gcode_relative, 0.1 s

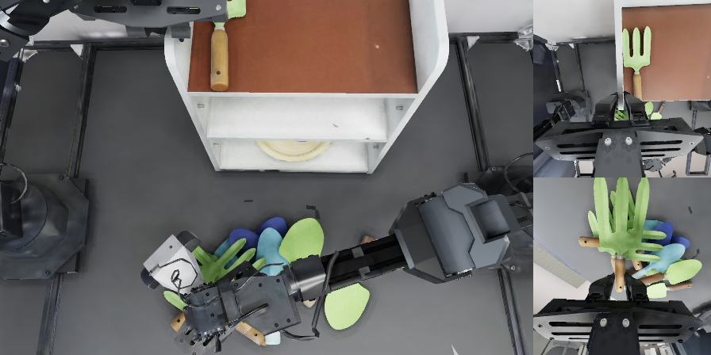R -163 75 96, -1 -2 -100, 73 -68 1, 20. L 152 119 397, 34 1 -94, -2 -100 -2, 11. Camera -160 3 791, 31 2 -95, -1 -100 -2

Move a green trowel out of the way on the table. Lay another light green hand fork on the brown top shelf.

T1 G91 G1 X0.3 Y-0.1 Z1.2 A0.0 B0.0 C0.0 S0.0
T2 G91 G1 X0.0 Y0.0 Z0.0 A0.0 B0.0 C0.0 S0.0
